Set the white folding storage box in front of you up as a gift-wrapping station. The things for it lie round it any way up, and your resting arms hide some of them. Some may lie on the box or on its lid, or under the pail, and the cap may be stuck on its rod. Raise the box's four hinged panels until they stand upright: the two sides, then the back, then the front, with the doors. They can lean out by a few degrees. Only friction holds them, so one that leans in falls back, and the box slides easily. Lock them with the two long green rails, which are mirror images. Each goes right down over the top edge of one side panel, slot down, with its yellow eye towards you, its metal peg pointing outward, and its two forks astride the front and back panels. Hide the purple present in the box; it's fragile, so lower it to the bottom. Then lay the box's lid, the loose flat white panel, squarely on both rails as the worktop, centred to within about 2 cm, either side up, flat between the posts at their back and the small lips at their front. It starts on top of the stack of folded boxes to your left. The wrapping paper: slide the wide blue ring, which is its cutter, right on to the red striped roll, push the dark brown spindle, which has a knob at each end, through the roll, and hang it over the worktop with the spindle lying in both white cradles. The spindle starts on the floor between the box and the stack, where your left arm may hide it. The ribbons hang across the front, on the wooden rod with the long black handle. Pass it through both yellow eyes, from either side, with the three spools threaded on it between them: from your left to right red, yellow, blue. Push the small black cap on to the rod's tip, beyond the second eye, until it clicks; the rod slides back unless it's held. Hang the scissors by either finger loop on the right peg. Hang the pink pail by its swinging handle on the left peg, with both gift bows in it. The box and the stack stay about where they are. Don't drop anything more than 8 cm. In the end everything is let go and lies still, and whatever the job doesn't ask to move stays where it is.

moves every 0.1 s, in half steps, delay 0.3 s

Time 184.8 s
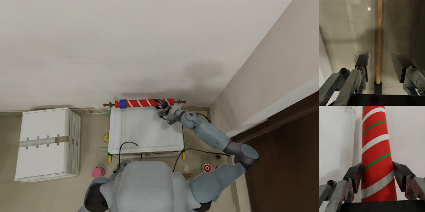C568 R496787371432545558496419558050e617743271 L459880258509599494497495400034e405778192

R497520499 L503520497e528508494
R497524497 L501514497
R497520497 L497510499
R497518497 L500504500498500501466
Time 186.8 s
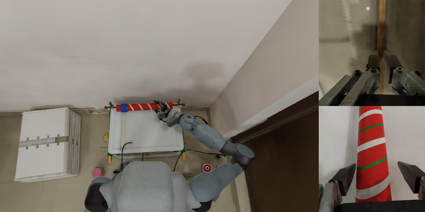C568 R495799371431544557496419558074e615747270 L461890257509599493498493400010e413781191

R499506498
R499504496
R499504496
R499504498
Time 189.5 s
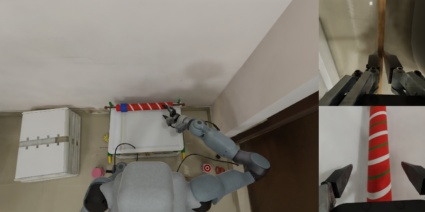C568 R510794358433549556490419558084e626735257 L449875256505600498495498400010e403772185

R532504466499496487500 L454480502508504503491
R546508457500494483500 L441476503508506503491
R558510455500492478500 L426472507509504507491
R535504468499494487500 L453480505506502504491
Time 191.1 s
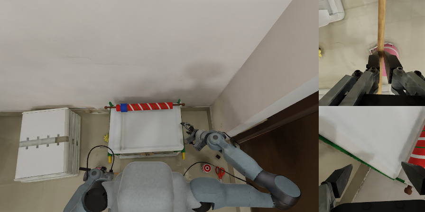C568 R547801329455576548446435553084e634707229 L406855258495599513487512402010e383739174

R534508466497496486500 L471454520500496500491
R544510458499494481500e492450478 L471446515497494497491
R556512451499494481500e488438475 L459436526497494499491
R534506466499494487500 L471454520
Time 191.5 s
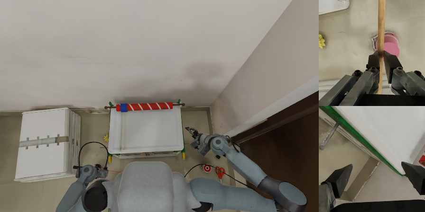C568 R556803321463581546437442551084e633700223 L399845260496599510490510401010e380734175

R534508466499494487500 L466456517500498500491
R542512458500494483500 L462450512497498497491e482470509
R553518448499494479500 L446444521498496501491e474464516
R530510465498496488500 L460462513
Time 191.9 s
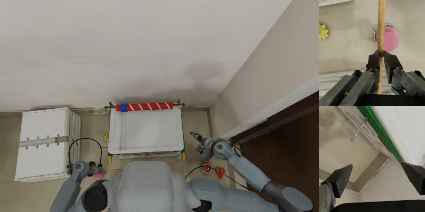C568 R565805314471585545428450548084e631691219 L394835263497600507494507400010e379732175

R525522465498496490500 L453474507499498503491
R529534459501494487500 L441474503497498499491e488470507
R534542444499494485500 L423470506e484460508
R519528461498496490500 L442480505
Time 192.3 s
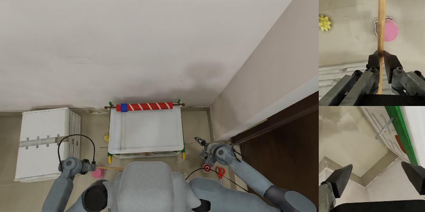C568 R573808306479587544421459545084e629685216 L386826265498600505495505400010e376727177

R516534464499496492500 L445486502499498503491
R517546461503494490500 L439486502e487472511
R520556450500496489500 L422484502e485466512
R514540463497498493500e505504526 L442490499
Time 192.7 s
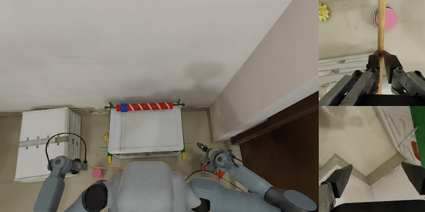C568 R579814299485589544416466541084e628682217 L375822265499600504496504400010e374721177

R513538465497496493500e505508526 L444490500498496501491
R518546463502494489500 L437486503e487478516
R520556452500494489500 L422482502e485470516
R515540460497498493500 L444488498
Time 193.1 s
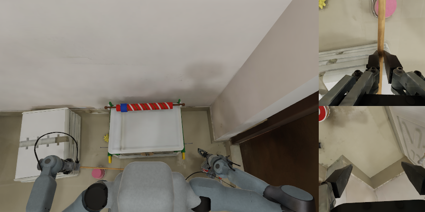C568 R582823291490589544412471538084e629684221 L363819265499600503497503400010e373717179

R519540465499498492500 L444488500
R520546462503494490500 L437486503498500501491
R525558448499494487500 L422482502e481482524
R520540462498496490500 L445488502e486478518
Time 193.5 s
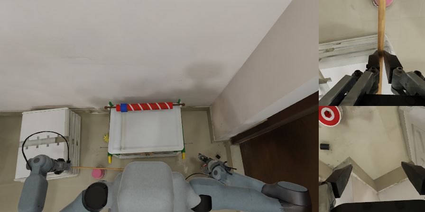C568 R585832285495589545409477534084e631689225 L351817265499600502498502400010e371713181

R516540464499498492500 L444488498
R520546462500496489500 L435488499497498499491
R523558448498494488500 L423484501
R519538465499496492500 L445488502
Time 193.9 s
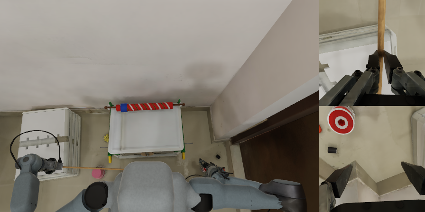C568 R589841277499589547406483530084e632696228 L340814264498600501497501400010e368711184

R519538465501496491500 L446488499
R522546462502494489500 L436486501
R525558448499496487500 L422482502
R521538466499498492500 L445486502
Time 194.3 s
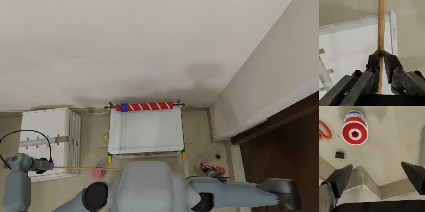C568 R592850270503588547404489527084e633704230 L328812264499600500498500400010e366711188

R517534470500496494500 L446486503498496501491e485490527
R516532475501496491500 L440486506e483490534
R515534466499496492500 L435484503
R514526475500498494500 L445488497499496503491
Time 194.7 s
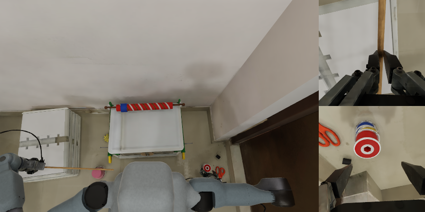C568 R596858263508587549403495523084e634713232 L316809264499600499498499400010e364711192

R511516485 L468492499
R505506496 L479492512501496504491
L479492519502496506491
L480492520502496506491
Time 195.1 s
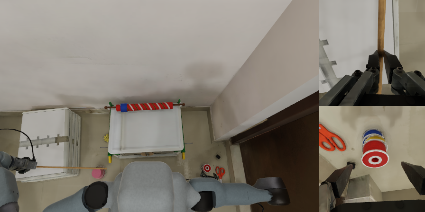C568 R598864258510587549402500521084e633719232 L306807264498600498500498400010e361710198

L486492518503496503491
L487494516
Re499498487 L487494516503496503491
Re499498487 L487494516
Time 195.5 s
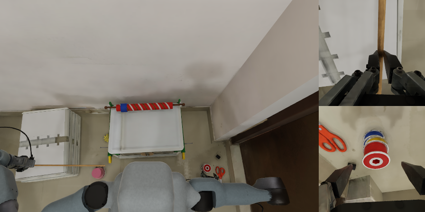C568 R598864258511587549402500521084e633720232 L302805267496600499502499400010e360710200

L489494515501498504491
L490494514
L495496510
L498498505
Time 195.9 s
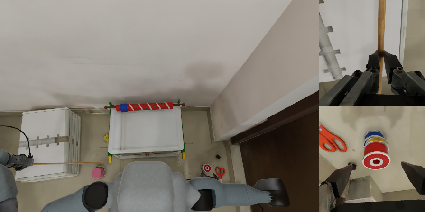C568 R598865258511587549402500522084e633720230 L300805269494600499505500400010e359710202

L497498503
L499498503
hold
L500498504
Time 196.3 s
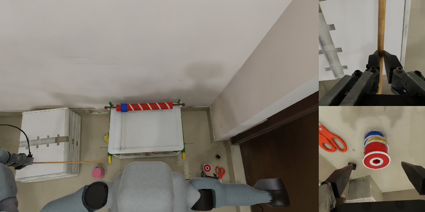C568 R598864258511587549402500522084e633720230 L299804270493600500505500400010e359710203

L500498504
hold
R502516510
R503534520
R504538526
R505532524
R505526519
R502518512
R502514510
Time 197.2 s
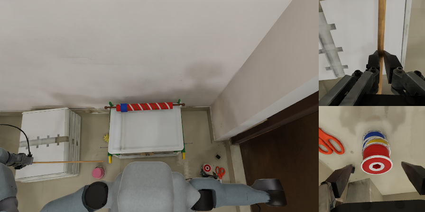C568 R599870261511587549402500521084e632724230 L299804270493600500505500400010e359710203

R499514509
R498514511e497514486
R500514511e496512484
R503514507
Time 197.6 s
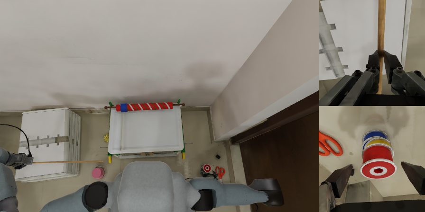C568 R600874263511587549402501521084e632727230 L299804270493600500505500400010e359710203

R501514508
R500510504
R499504503500500500460
R499502503500500500460
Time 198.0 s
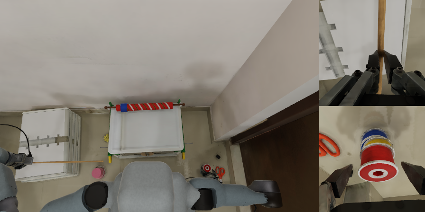C568 R600876265511587549402501521084e631729228 L299804270493600500505500400010e359710203

R499500503500500500460
R499500503500500500460
R499500503500500500460
R496500501500500500460
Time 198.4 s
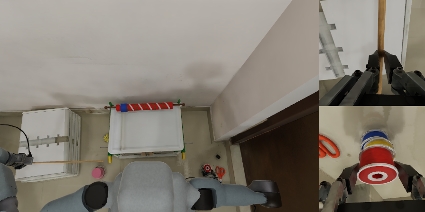C568 R600877266511587549402501521061e631730228 L299804270493600500505500400010e359710203

R496500501
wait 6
R496470500501500504490
R489438500500500506490
R466422496498496518490
R436422494494494530490
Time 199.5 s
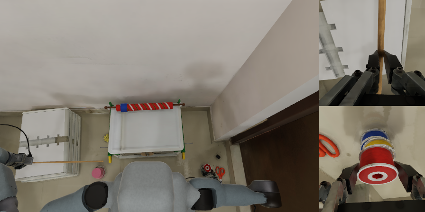C568 R600876266511587549402500521061e631728229 L299804270493600500505500400010e359710203

R431440492493494533490
R432454496496494534490
R456474497498496522490
R461474498499496520490
